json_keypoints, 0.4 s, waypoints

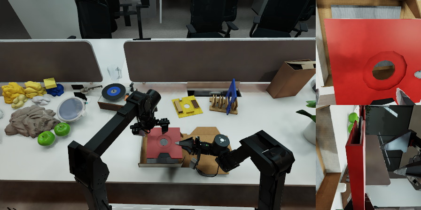R 304 -2 120, 16 99 0, 0 0 100, 8. L 319 115 180, 5 -18 -98, 2 -98 18, 78. Camera -66 76 819, 66 3 -75, 2 -100 -2
{"right": {"points": [284.1, -120.0, 120.1, 303.7, -1.6, 106.1, 303.7, -1.6, 134.2]}, "left": {"points": [312.6, 136.8, 297.6, 320.2, 67.0, 188.5, 318.0, 163.8, 170.8]}}

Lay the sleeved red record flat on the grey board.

{"right": {"points": [284.1, -120.0, 120.1, 303.7, -1.6, 110.2, 303.7, -1.6, 130.2]}, "left": {"points": [312.9, 116.4, 280.9, 313.2, 66.1, 161.0, 312.6, 166.3, 160.9]}}
